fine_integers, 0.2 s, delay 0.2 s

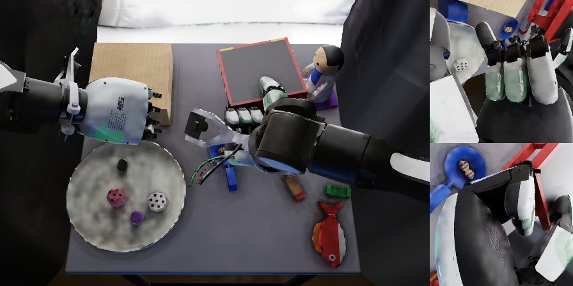R 518 -87 101, 77 -59 -24, 11 -26 96, 15, tips 37 91 72, 38 50 78, 11 74 12, 24 73 -4, 37 72 -19. L 473 148 63, -17 1 -99, -1 -100 0, 37, tips 50 -105 61, 49 -43 64, 29 -76 1, 46 -71 -7, 57 -73 -27. Camera 149 0 702, 41 0 -91, 0 -100 0
51833,-8658,10094,17406,7132,7407,1538,3739,9052,7159,3786,4953,7757,1092,7430,1180,2415,7336,-352,3715,7223,-1896,47272,14779,6346,-31246,163,2709,3736,4963,-10525,6053,4950,-4303,6447,2887,-7618,136,4626,-7143,-712,5705,-7275,-2744

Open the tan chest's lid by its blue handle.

52152,-8523,10002,18135,6709,7442,0,3669,9028,7194,3785,4965,7752,1094,7430,1182,2415,7336,-352,3717,7223,-1894,47275,14781,6374,-31246,170,2715,4308,4963,-10526,6053,4950,-4311,6445,2887,-7618,135,4626,-7143,-712,5704,-7275,-2746
